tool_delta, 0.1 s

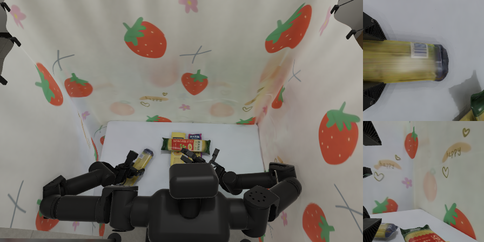R -7 1154 433, -84 0 54, 0 100 0, 108. L -258 1318 393, 26 88 41, 86 -1 -51, 65. Camera 1333, 1 88 48, 100 -1 0

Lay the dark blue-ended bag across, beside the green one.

R500500500500500500499 L524501474500502499483
